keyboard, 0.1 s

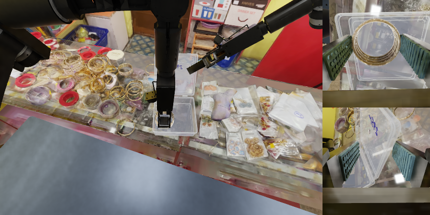R 115 372 407, -75 66 1, 39 43 82, 47. L 13 451 252, 0 100 -1, 3 1 100, 64. Base. Head 19 57. Camera 497, 1 84 54, 100 -1 0

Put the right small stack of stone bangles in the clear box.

R> z3 L> a1 f1 s1 x4
